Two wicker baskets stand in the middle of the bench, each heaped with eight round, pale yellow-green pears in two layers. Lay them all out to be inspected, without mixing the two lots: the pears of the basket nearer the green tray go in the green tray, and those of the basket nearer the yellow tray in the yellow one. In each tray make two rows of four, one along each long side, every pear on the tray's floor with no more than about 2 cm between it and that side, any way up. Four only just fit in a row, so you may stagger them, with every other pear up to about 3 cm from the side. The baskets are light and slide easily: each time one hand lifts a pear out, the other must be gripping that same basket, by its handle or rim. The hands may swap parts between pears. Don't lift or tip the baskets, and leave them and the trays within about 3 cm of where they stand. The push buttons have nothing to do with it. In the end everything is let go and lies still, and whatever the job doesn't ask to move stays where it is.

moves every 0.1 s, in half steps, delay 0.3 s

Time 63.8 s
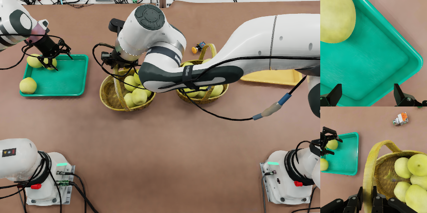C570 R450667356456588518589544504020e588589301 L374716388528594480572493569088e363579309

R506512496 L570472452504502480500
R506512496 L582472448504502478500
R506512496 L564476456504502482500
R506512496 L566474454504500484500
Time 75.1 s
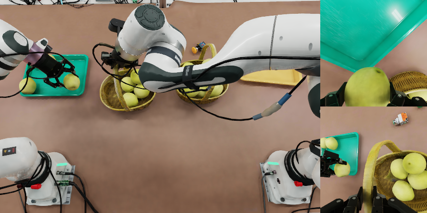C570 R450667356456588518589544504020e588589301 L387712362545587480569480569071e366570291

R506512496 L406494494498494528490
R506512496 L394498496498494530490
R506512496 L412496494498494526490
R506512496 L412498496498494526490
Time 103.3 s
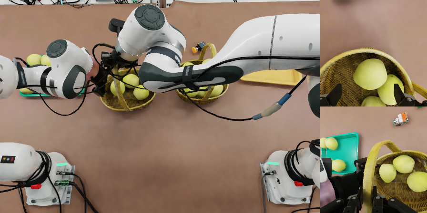C570 R450667356456588519589544504020e588589301 L436708357520597514525481595089e381567276

R506512496 L512560510
R506512496 L514576512496504496500
R506512496 L514580514
R506512496 L514580516
R506512496 L514568514
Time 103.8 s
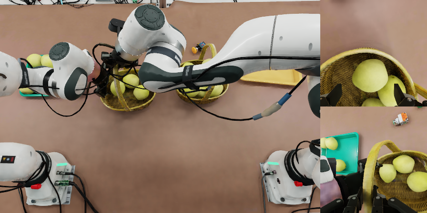C570 R450667356456588519589544504020e588589301 L437712357521597515526480595089e381568281

R506512496 L516556512
R506512496 L512534508
R506512496 L506514506
R506512496 L500500506
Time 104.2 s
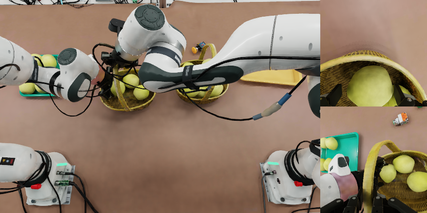C570 R450667356456588519589544504020e588589301 L439724359522597513526482595089e381573296

R506512496 L494494506
R506512496 L492494504
R506512496 L492494504
R506512496 L494494502
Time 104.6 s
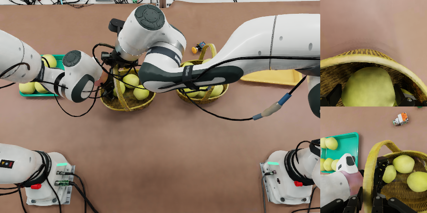C570 R450667356456588519589544504020e588589301 L441727359523597512526482595089e383576301

R506512496 L496494502
R506512496 L498492500502500500460
R506512496 L498492500502500500460
R506512496 L496494498502500500460
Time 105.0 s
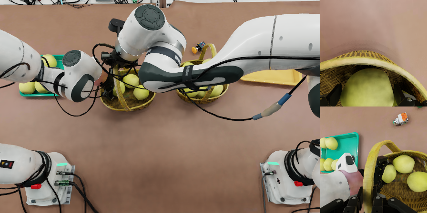C570 R450667356456588519589544504020e588589301 L441727360522597512526482595089e383576301

R506512496 L496494498500500500460
R506512496 L496494496500500500460
R506512496 L496494496500500500460
R506512496 L496496496
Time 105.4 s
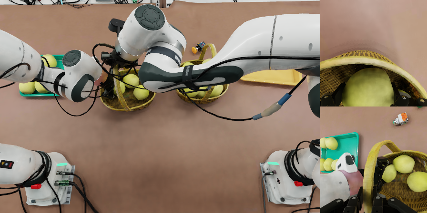C570 R450667356456588519589544504020e588589301 L441727360523597513526482595079e383576301

R506512496 L494498494
R506512496 L494500494
R506512496 L494500496
R506512496 L490478494
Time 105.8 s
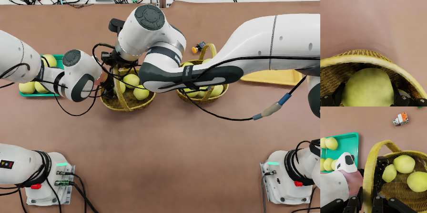C570 R450667356456588519589544504020e588589301 L441727360523597513526481595079e383575301

R506512496 L488456492
R506512496 L480428492
R506512496 L470406492
R506512496 L456402500502506504490
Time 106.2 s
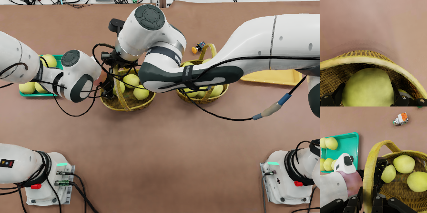C570 R450667356456588519589544504020e588589301 L440726360523596513525482595079e382574299

R506512496 L448404508504508506490
R506512496 L432406526504512506490
R506512496 L422406542504516506490
R506512496 L418418552504516504490
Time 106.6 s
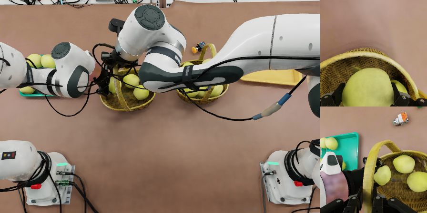C570 R450667356456588519589544504020e588589301 L437715359523597511525483595079e380570286

R506512496 L420430556502516500490
R506512496 L430440558502516498490
R506512496 L458458548500514496490
R506512496 L458474550500514496490
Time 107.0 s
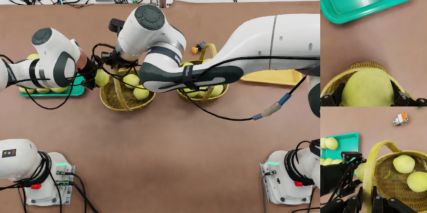C570 R450667356456588519589544504020e588589301 L425704362519597511530483594079e381567271

R506512496 L452486554500516498490
R506512496 L436492560500518500490
R506512496 L450496554498516498490
R506512496 L452512558498516498490
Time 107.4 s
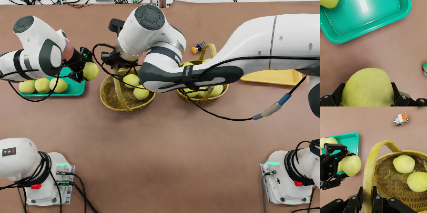C570 R450667356456588519589544504020e588589301 L414698368519597511535483592079e380566267

R506512496 L452530560498516498490
R506512496 L446546566496516496490
R506512496 L460544562496514496490
R506512496 L456550568498514496490
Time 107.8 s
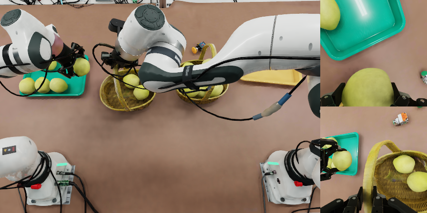C570 R450667356456588519589544504020e588589301 L403696372518598511541483590079e379566269

R506512496 L452554574498516496490
R506512496 L442558578500516496490
R506512496 L452550570500514496490
R506512496 L448550570500514496490
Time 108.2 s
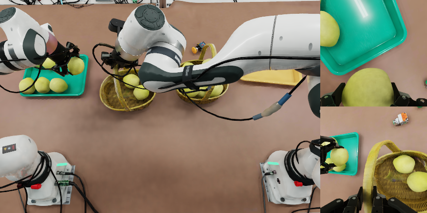C570 R450667356456588519589544504020e588589301 L395701376517598508545484588079e375567276

R506512496 L444550572500516498490
R506512496 L432552576500516498490
R506512496 L446546568500514498490
R506512496 L440548570500514498490
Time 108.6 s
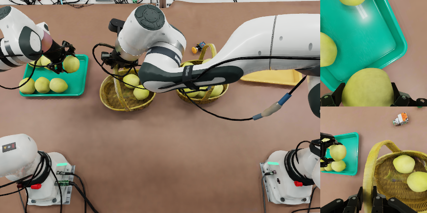C570 R450667356456588519589544504020e588589301 L386706382518598507549485586079e371568285

R506512496 L438548570500516498490
R506512496 L436546570500516498490
R506512496 L444542562498514498490
R506512496 L450540556496514498490
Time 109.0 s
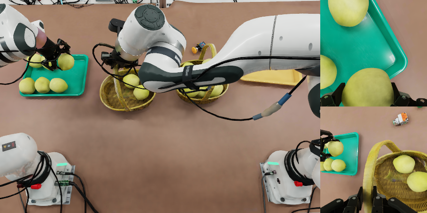C570 R450667356456588519589544504020e588589301 L378709387518598507553485583079e367570291

R506512496 L458538550496514500490
R506512496 L462536546498512500490
R506512496 L466534542498510498490
R506512496 L470534536498510498490
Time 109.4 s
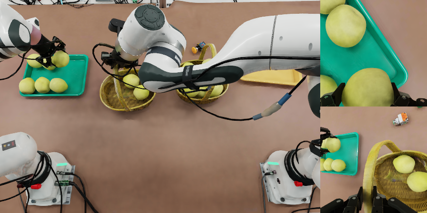C570 R450667356456588519589544504020e588589301 L369711393518598506557485580079e362573298

R506512496 L474536532498510498490
R506512496 L478540530498508500490
R506512496 L480544528496508500490
R506512496 L482548526496508500490
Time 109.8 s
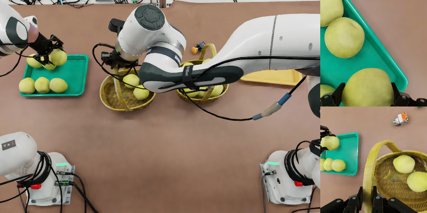C570 R450667356456588519589544504020e588589301 L366712396518598506559485579079e360575300

R506512496 L484544526498506498490
R506512496 L486540524498506498490
R506512496 L488536524498506498490
R506512496 L488532524
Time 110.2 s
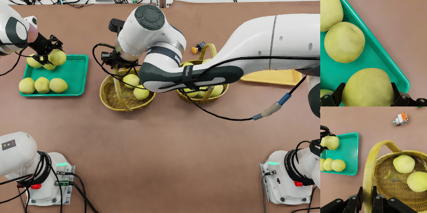C570 R450667356456588519589544504020e588589301 L364714397517598505561485578079e359576302

R506512496 L488530524
R506512496 L488530524
R506512496 L490530520
R506512496 L496528512
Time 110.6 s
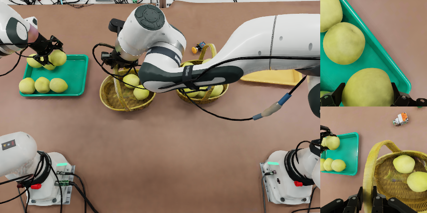C570 R450667356456588519589544504020e588589301 L364715397518598505561485578079e358576303

R506512496 L502522504
R506512496 L506512500
R506512496 L506500498
R506512496 L504494496
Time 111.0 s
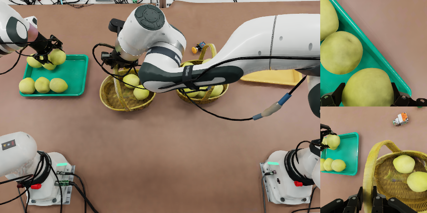C570 R450667356456588519589544504020e588589301 L362717400518598505562485577079e357578306

R506512496 L502490494
R506512496 L500492494
R506512496 L498492492
R506512496 L498492492
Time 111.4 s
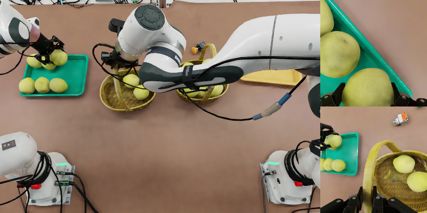C570 R450667356456588519589544504020e588589301 L362720401519598503563485577079e356580308

R506512496 L498490494
R506512496 L500492492
R506512496 L500494492
R506512496 L502496492
R506512496 L502500492
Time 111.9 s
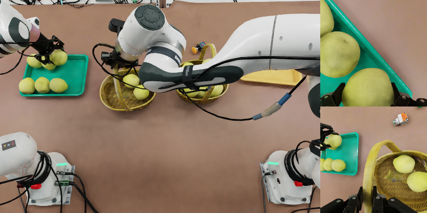C570 R450667356456588519589544504020e588589301 L362719401519598504563485576079e356580308

R506512496 L502502494
R506512496 L502502496
R506512496
R506512496
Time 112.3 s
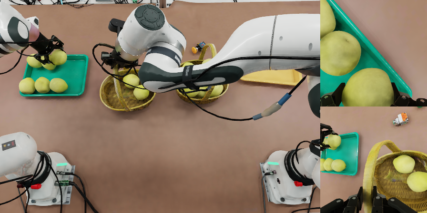C570 R450667356456588519589544504020e588589301 L362718400518598503563486576079e356579307

R506512496
R506512496
R506512496 L502514504
R506512496 L502528504
R506512496 L502540504
R506512496 L502550504
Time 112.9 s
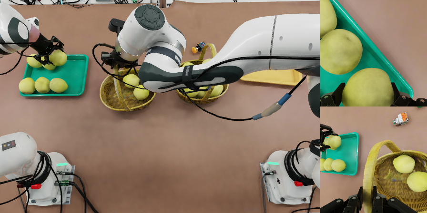C570 R450667356456588519589544504020e588589301 L362719400518598503563486577079e356579307

R506512496 L502554508
R506512496 L502554510
R506512496 L502544514
R506512496 L502534514
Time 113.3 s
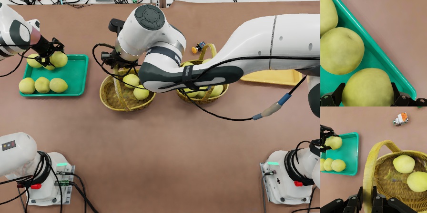C570 R450667356456588519589544504020e588589301 L363721398518598503562486577079e356579308

R506512496 L500526514
R506512496 L500520516
R506512496 L500520516
R506512496 L500520516
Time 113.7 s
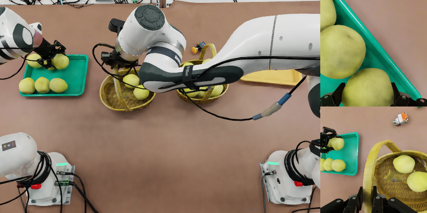C570 R450667356456588519589544504020e588589301 L363725398518598503562486577079e356581310

R506512496 L500520514500504500514
R506512496 L500516514500504500510
R506512496 L500510512500502500510
R506512496 L500504510500502500508
R506512496 L498498504
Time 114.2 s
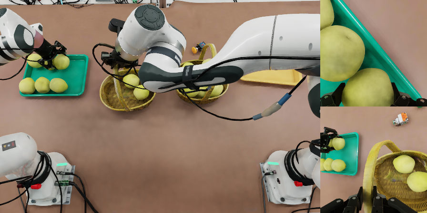C570 R450667356456588519589544504020e588589301 L363726399518598503562486577080e355582311

R506512496 L498496500
R506512496 L500496496
R506512496 L500496494
R506512496 L500496494
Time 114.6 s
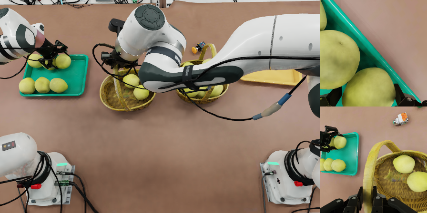C570 R450667356456588519589544504020e588589301 L363728400518598503563486576089e355583313

R506512496 L500496494
R506512496 L500496494
R506512496 L496472492
R506512496 L492450492
R506512496 L496432488500500498500
R506512496 L504422486500502496500
R506512496 L530424474502504492500
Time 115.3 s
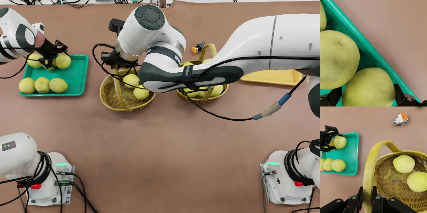C570 R450667356456588519589544504020e588589301 L363727401518598503563486576089e355583312

R506512496 L554430464504506488500
R506512496 L576438454504508486500
R506512496 L584444444504508484500
R506512496 L584446440504508484500
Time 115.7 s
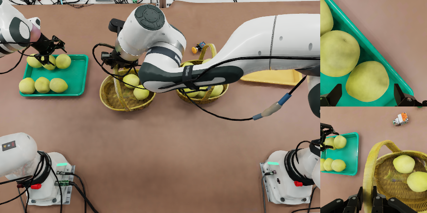C570 R450667356456588519589544504020e588589301 L363720400518598502564486576089e356580308

R506512496 L556458450504506488500
R506512496 L554464450506506490500
R506512496 L558466450506506490500
R506512496 L572466446506508488500
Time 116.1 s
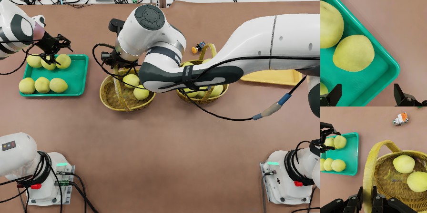C570 R450667356456588519589544504020e588589301 L377712396526597503566480572089e361575302

R506512496 L558470452504506492500
R506512496 L562474452506506492500
R506512496 L568478450506504492500
R506512496 L580480446506506490500
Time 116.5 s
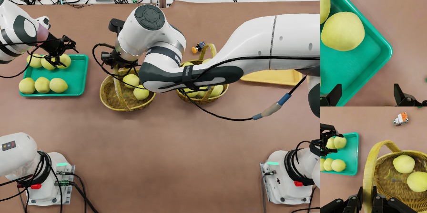C570 R450667356456588519589544504020e588589301 L386708391531595503568476570089e364573297

R506512496 L562484454506504494500
R506512496 L562490454506504494500
R506512496 L564494456508502494500
R506512496 L574500454508502494500
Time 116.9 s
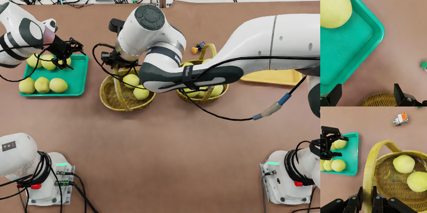C570 R450667356456588519589544504020e588589301 L398706386536593502569472567089e368571293

R506512496 L558500460508502496500
R506512496 L560500460510504494500
R506512496 L562498460512504492500
R506512496 L570498456512506490500
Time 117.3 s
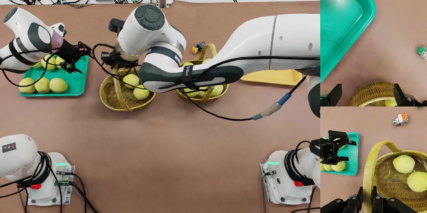C570 R450667356456588519589544504020e588589301 L409706381539592502569469565089e371570291

R506512496 L552496462510504494500
R506512496 L554496460512506492500
R506512496 L558494460512506490500
R506512496 L568494456514508486500
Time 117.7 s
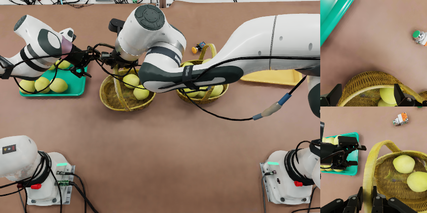C570 R450667356456588519589544504020e588589301 L420707376545589503569463562089e373570290

R506512496 L552494462512506490500
R506512496 L552494462514508490500
R506512496 L548494466514508488500
R506512496 L548494466514508488500
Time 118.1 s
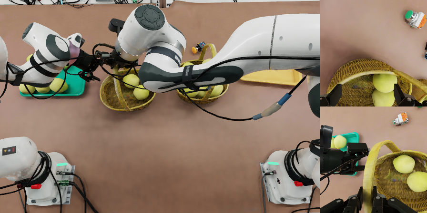C570 R450667356456588519589544504020e588589301 L432707371552586503569456557089e375570289

R506512496 L532498474512504492500
R506512496 L526500478510502494500
R506512496 L522502482510502494500
R506512496 L520504484510502494500
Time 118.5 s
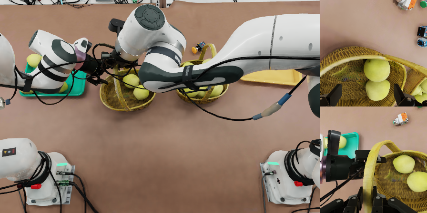C570 R450667356456588519589544504020e588589301 L441707366558581504568448551089e377570288

R506512496 L516512488508500498500
R506512496 L510518494
R506512496 L506522498
R506512496 L506526502
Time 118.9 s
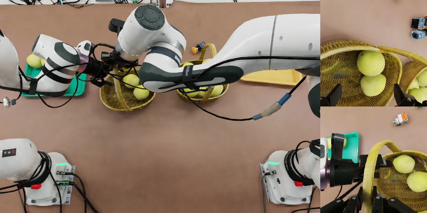C570 R450667356456588519589544504020e588589301 L446706364562578505567444548089e378570288

R506512496 L508530504
R506512496 L512530506
R506512496 L512524508
R506512496 L510516510
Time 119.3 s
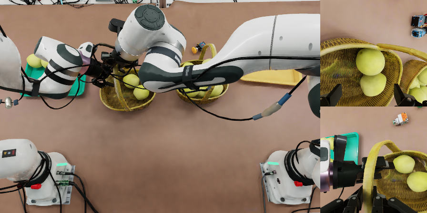C570 R450667356456588519589544504020e588589301 L447707363562579506568443546089e378570289

R506512496 L506512510
R506512496 L504508510
R506512496 L502508508
R506512496 L502508508
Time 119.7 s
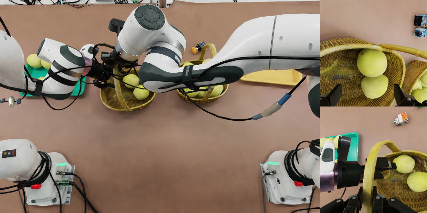C570 R450667356456588519589544504020e588589301 L448709363562579505568444547089e378571292

R506512496 L502508506
R506512496 L502506504
R506512496 L502504504
R506512496
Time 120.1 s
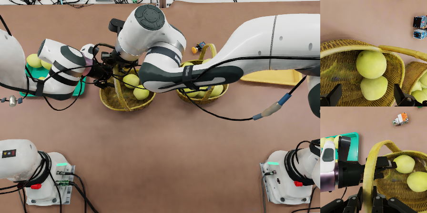C570 R450667356456588519589544504020e588589301 L449710364561579507568443547089e378571293

R506512496
R506512496
R506512496 L496498500
R506512496 L496498500
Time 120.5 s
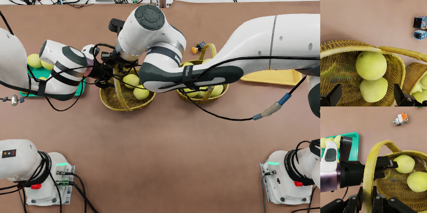C570 R450667356456588519589544504020e588589301 L449711364561579507567443547089e378572294

R506512496
R506512496
R506512496 L500498496
R506512496 L500498496
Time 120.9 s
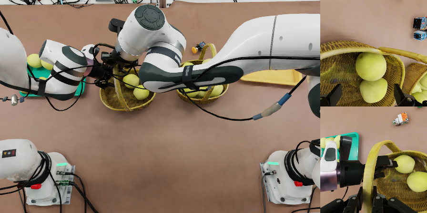C570 R450667356456588519589544504020e588589301 L449711365561579507567443547089e378572294

R506512496 L500498496
R506512496
R506512496
R506512496
R506512496
R506512496
R506512496
R506512496 L508514504
R506512496 L520528510
R506512496 L530546516
R506512496 L542562524
R506512496 L548572530
R506512496 L552578532
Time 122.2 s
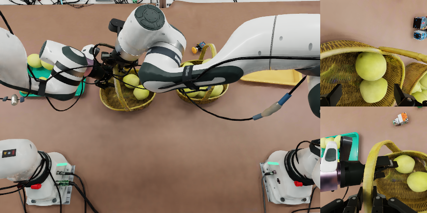C570 R450667356456588519589544504020e588589301 L449711364562578507567443547089e377572296

R506512496 L546572532
R506512496 L538566530
R506512496 L526548526
R506512496 L514534520
